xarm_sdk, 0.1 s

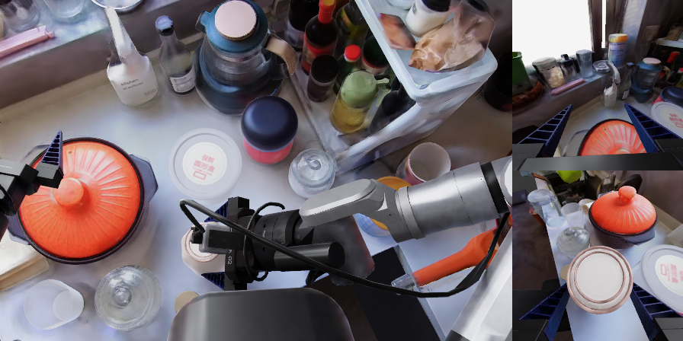R 247 55 148, 6 74 -67, 100 -9 0, 92. L 438 327 279, 93 -24 -29, -25 -97 0, 103. Camera 132 -24 1060, 27 -2 -96, -6 -100 0
right.set_servo_cartesian([247.4, 55.4, 148.3, -179.6, -48.0, 84.7])
right.set_gripper_position(757)
left.set_servo_cartesian([438.4, 326.8, 278.8, -179.1, -73.1, -15.6])
left.set_gripper_position(850)

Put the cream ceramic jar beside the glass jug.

right.set_servo_cartesian([250.7, 45.6, 149.9, -179.7, -48.3, 85.1])
right.set_gripper_position(614)
